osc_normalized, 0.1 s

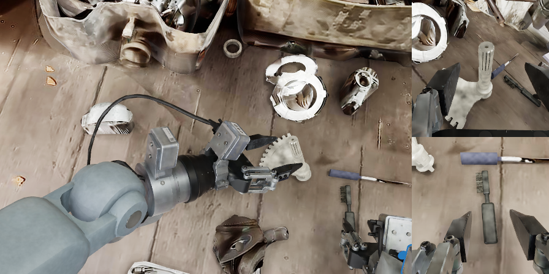R 363 -296 36, 61 8 -79, 14 -99 0, 42. L 436 -145 108, 52 -79 -34, -67 -62 41, 68. Camera 200 -52 747, 34 6 -94, 21 -98 2

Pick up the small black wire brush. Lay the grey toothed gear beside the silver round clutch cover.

[0.003, -0.006, -0.008, 0.000, 0.000, 0.000, 0.17, 0.012, -0.011, -0.006, 0.005, -0.005, -0.005, -0.30]
